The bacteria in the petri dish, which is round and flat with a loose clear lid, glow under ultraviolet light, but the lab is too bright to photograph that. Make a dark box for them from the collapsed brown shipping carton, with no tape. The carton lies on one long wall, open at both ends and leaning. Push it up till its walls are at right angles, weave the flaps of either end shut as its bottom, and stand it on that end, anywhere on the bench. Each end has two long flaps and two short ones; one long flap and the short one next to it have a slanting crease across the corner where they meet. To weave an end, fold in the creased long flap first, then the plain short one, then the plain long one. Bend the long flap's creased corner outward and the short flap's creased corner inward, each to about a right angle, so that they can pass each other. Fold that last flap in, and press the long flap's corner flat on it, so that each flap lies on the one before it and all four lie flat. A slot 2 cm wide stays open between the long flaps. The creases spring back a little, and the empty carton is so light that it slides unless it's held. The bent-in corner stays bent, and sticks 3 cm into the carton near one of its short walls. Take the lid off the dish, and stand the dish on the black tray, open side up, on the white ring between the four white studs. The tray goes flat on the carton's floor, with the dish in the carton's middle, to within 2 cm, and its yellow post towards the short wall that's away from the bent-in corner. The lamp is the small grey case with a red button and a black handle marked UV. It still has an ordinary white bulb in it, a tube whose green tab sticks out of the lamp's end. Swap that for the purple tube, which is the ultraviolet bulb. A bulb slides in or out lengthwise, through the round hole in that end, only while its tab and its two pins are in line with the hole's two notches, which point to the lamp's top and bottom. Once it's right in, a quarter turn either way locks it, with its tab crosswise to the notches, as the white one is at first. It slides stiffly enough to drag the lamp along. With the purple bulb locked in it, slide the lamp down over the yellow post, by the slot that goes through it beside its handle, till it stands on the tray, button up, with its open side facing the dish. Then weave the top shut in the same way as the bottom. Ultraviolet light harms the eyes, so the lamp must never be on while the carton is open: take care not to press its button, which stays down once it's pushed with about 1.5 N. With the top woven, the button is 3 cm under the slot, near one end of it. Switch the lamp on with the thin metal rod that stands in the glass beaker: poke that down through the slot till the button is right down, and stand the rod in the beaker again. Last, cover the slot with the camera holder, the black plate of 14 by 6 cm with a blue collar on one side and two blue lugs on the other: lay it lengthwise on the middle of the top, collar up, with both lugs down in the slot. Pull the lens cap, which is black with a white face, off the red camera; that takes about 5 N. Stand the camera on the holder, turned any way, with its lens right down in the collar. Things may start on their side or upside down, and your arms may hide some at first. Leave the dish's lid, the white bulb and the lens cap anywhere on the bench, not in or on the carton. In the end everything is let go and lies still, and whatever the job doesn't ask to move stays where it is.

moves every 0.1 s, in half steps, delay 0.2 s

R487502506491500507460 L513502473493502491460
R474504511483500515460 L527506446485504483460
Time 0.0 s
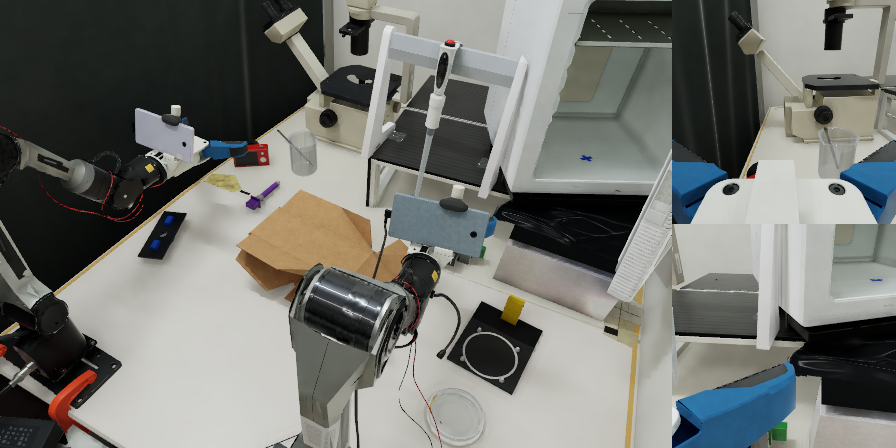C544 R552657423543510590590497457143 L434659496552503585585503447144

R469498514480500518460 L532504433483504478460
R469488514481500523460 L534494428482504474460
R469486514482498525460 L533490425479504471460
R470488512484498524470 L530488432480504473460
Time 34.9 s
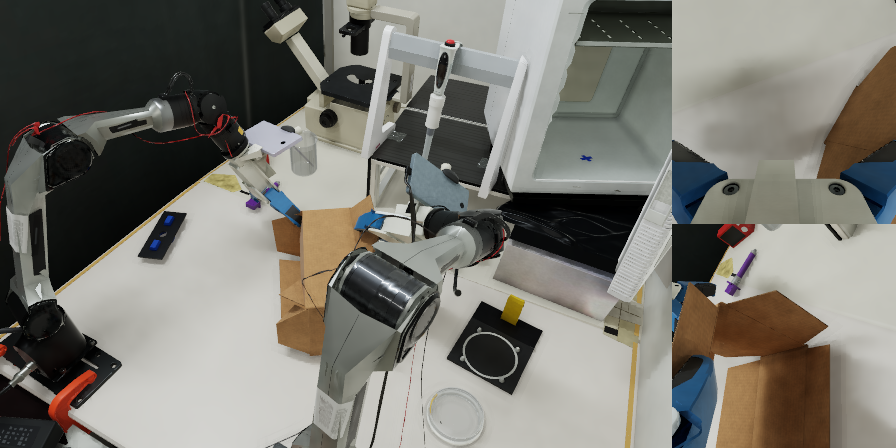C544 R509666420449553568576564507002 L470688453546589506559474424000

hold
hold
hold
hold
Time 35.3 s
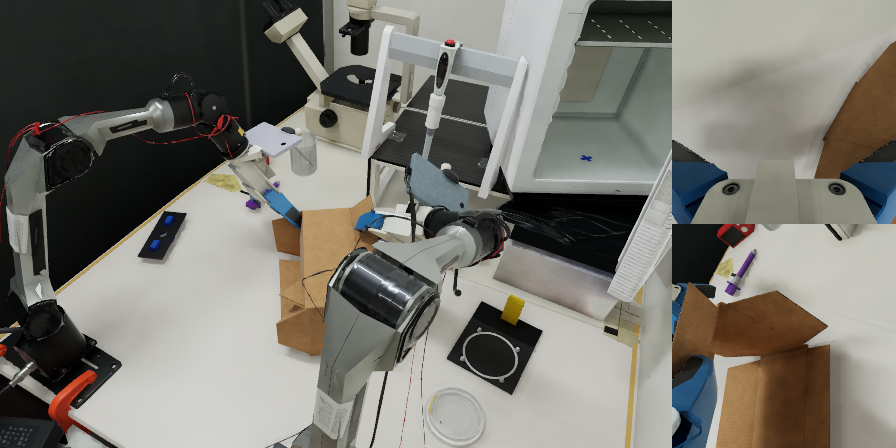C544 R509666420449553568576564507002 L470688452545589505559474424000

L501502481
L502504460
L502500439504500495500
L503490431509500487500
L504484444510500485500
L516482446514500482500
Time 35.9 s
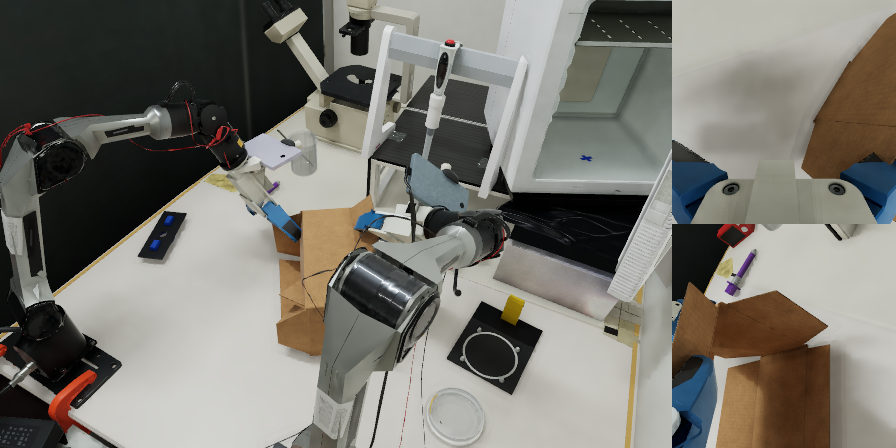C544 R509666420449553568576564507002 L468691444544590503559474424000

L528482444514500480500
L542482446515500478500
L550480453515500478500
L558480467518500477500
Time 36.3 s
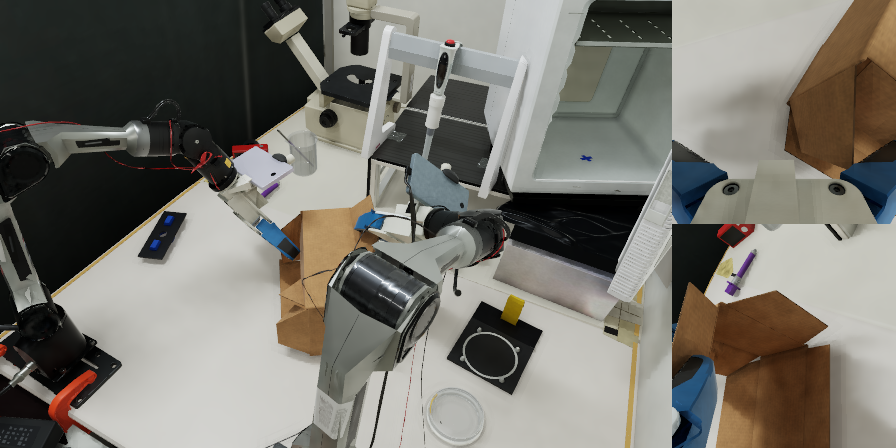C544 R509666420449553568576564507002 L469690433550586508556475421000

L561478476519500477500
L547478490515498482500
L532478501509498487500
L494484504505498491500
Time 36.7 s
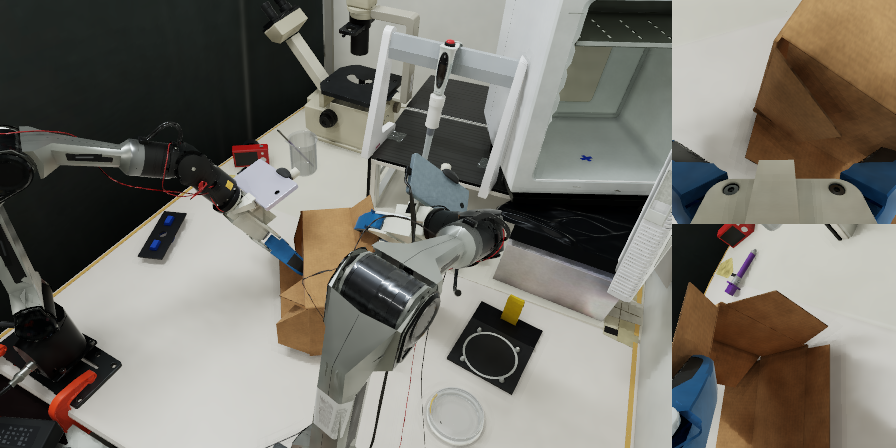C544 R509666420449553568576564507002 L475691426556581514553477419000

L465490502505500491500
L444498502505500493500
L434502505502500494500
L439506502502500494500
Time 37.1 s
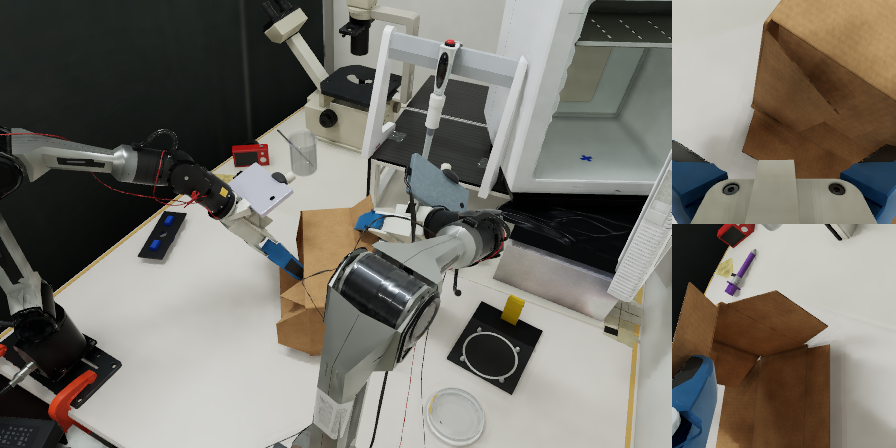C544 R509666420449553568576564507002 L472691424558580515553478418000

L444510496504500495500
L459514489506500496500
L473516487506500496500
L486514486505504498500
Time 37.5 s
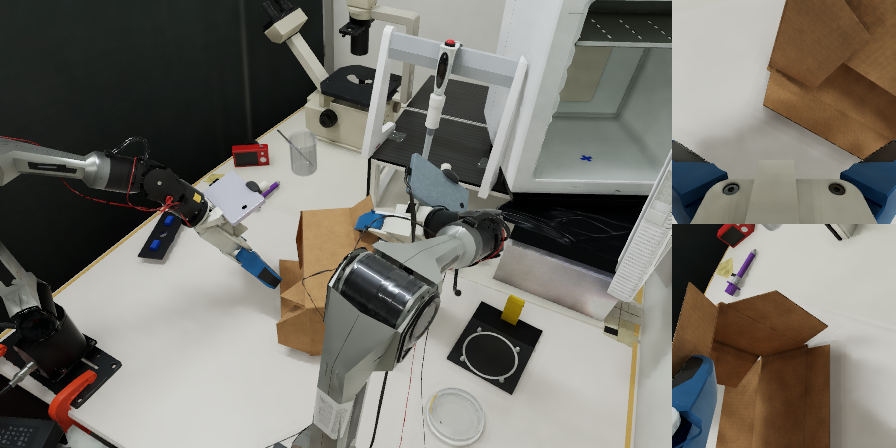C544 R509666420449553568576564507002 L460695421557581514551478417000

L494514483506508500500
L502512479509516504500
L504514478510520508500
L510516480511522511500
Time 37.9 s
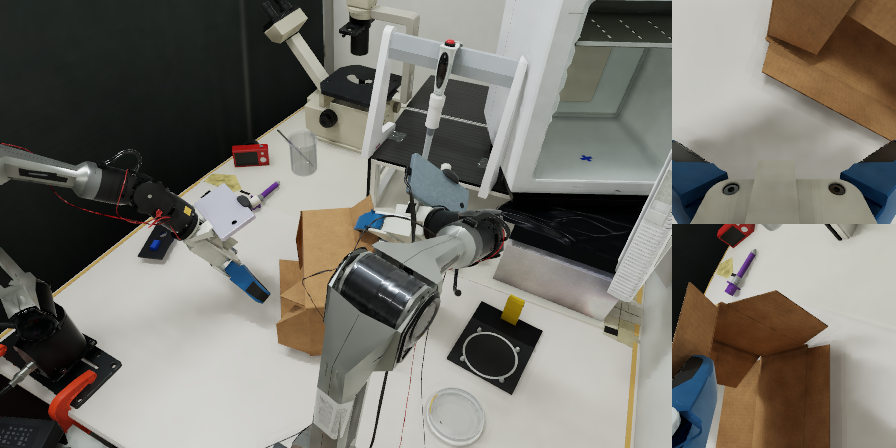C544 R509666420449553568576564507002 L456699417556582513549480415000

L514522480511524515500
L527520480509524514500
L537516482509524516500
L547508488507516509500
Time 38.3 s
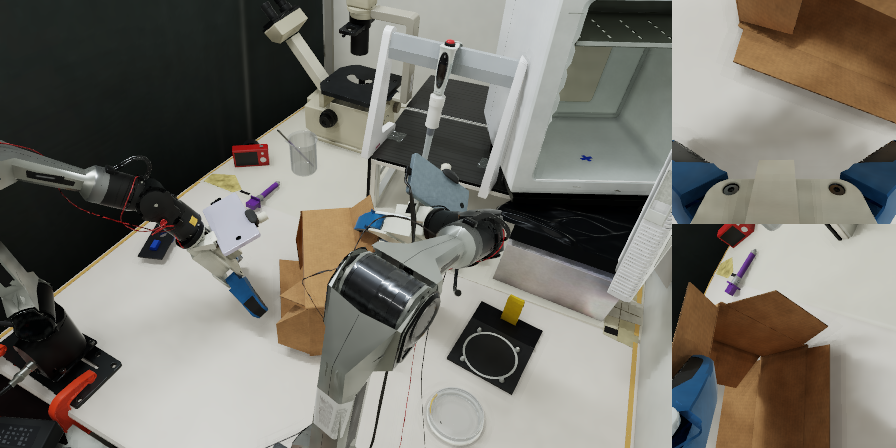C544 R509666420449553568576564507002 L457702413552585510539487409000

L552504494503508503500
L542498501
L533492502
L527484502
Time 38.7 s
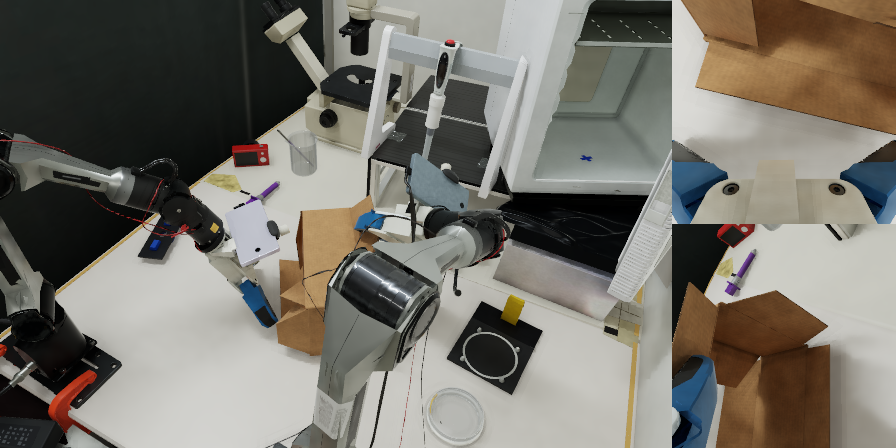C544 R509666420449553568576564507002 L464704411548588508531492405000

L527478502
L529474503
L537466504
L553466501
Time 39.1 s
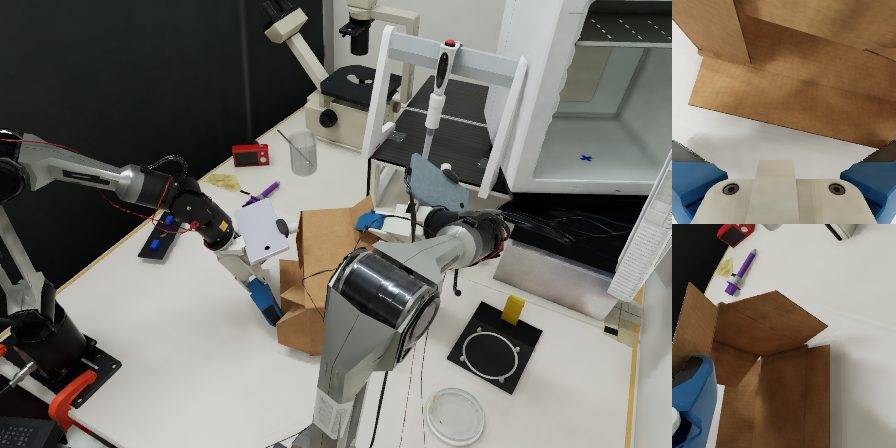C544 R509666420449553568576564507002 L467703411546588508531492405000

L566470500503498493500
L563474503500488483500
L551474507500478472500
L546474509498472465500
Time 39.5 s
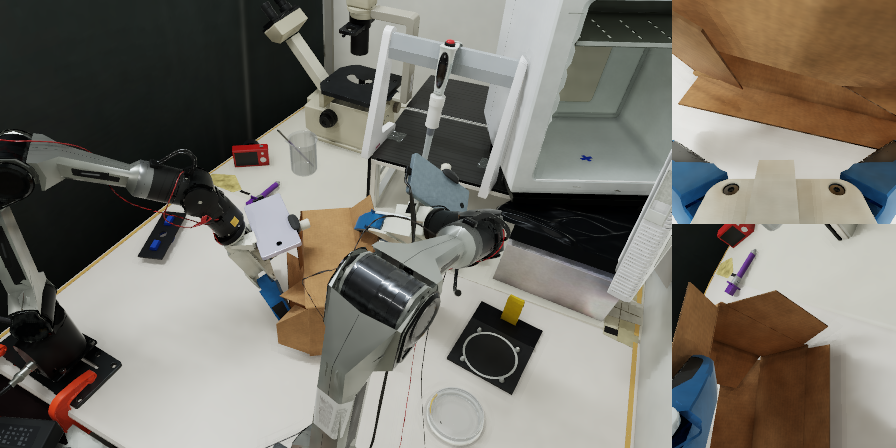C544 R509666420449553568576564507002 L472700410545589508531493405000

L548468510501470460500
L541466511502480467500
L535466509501490475500
L501472498502498484500
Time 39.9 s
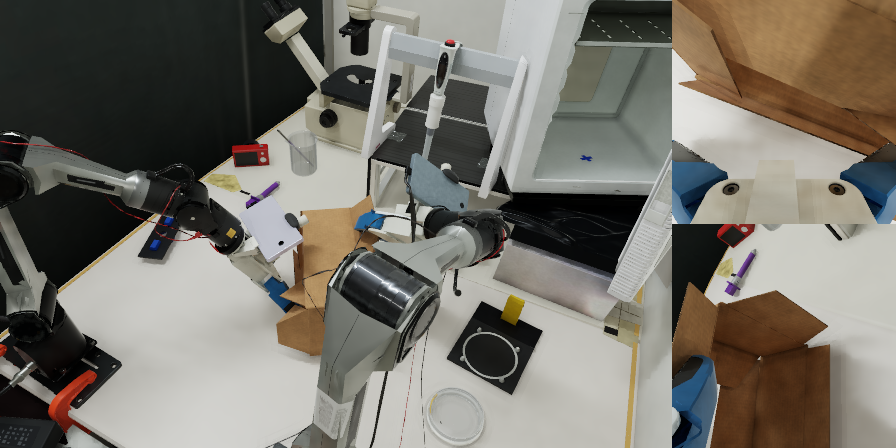C544 R509666420449553568576564507002 L475700410553583515544488411000

L471476487501498487500
L469480486502498490500
L456488481501500492500
L449492476503502493500
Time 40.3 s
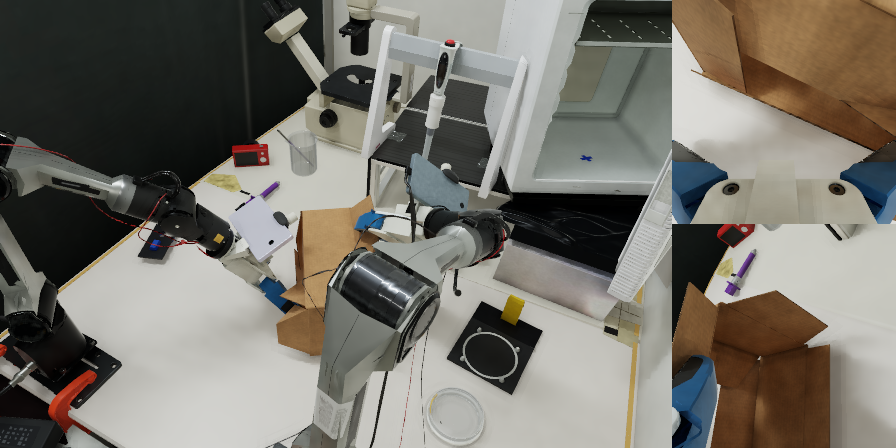C544 R509666420449553568576564507002 L473699409557580517546485413000

L460490480503502493500
L463486469501502492500
L462480455501502492500
L473480459500500494500
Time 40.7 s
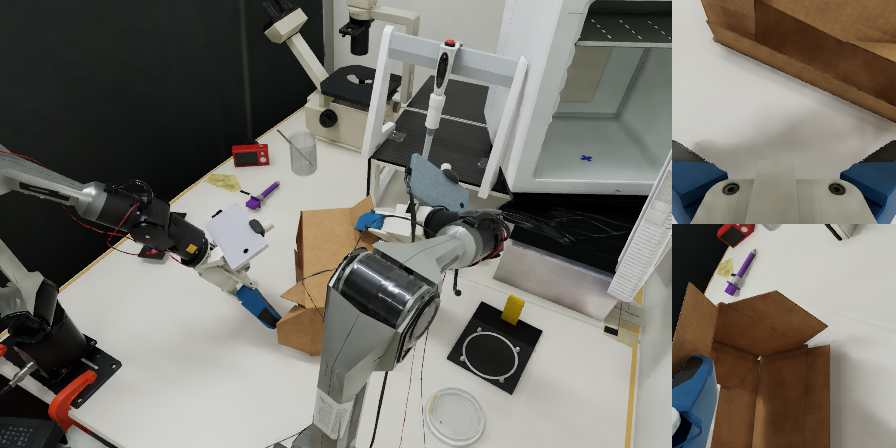C544 R509666420449553568576564507002 L463699405557580517546486413000

L481480456
L483480450
L487484463
L491484467
